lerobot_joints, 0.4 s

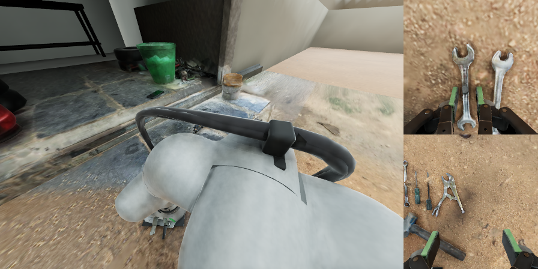R joints -9 -58 -30 -150 -12 121 -27, 302 -493 403, 46 0 -89, 1 -100 0, 90. L joints -33 33 7 -114 -8 147 -23, 551 2 12, 0 0 -100, 9 -100 0, 30. Camera 151 81 714, 0 73 -69, 100 0 0
{"right_j1.pos": -9.3, "right_j2.pos": -57.7, "right_j3.pos": -29.7, "right_j4.pos": -150.3, "right_j5.pos": -12.3, "right_j6.pos": 120.5, "right_j7.pos": -26.7, "right_grip.pos": 100, "left_j1.pos": -32.6, "left_j2.pos": 33.5, "left_j3.pos": 7.4, "left_j4.pos": -113.9, "left_j5.pos": -7.7, "left_j6.pos": 147.3, "left_j7.pos": -23.4, "left_grip.pos": 34}

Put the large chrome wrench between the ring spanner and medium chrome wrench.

{"right_j1.pos": -9.3, "right_j2.pos": -57.7, "right_j3.pos": -29.7, "right_j4.pos": -150.3, "right_j5.pos": -12.3, "right_j6.pos": 120.5, "right_j7.pos": -26.7, "right_grip.pos": 100, "left_j1.pos": -32.7, "left_j2.pos": 28.6, "left_j3.pos": 8.6, "left_j4.pos": -114.6, "left_j5.pos": -6.5, "left_j6.pos": 142.6, "left_j7.pos": -23.2, "left_grip.pos": 34}
